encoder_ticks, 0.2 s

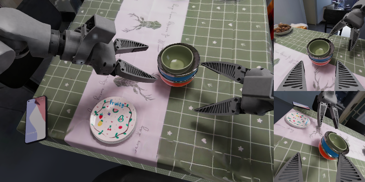R joints -37 -52 -26 -87 4 18 57, 511 -118 82, 26 76 -59, 90 3 43, 118. L joints 38 36 18 -104 -7 36 -54, 550 43 105, 35 -72 -60, -91 -41 -3, 105. Camera 229 -60 563, 43 21 -88, 25 -96 -11
1623,1461,1753,1058,2097,2249,2693,118,2485,2454,2257,867,1967,2454,1431,105

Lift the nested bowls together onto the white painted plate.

1644,1481,1759,1082,2154,2153,2724,120,2475,2456,2261,925,1961,2397,1405,120
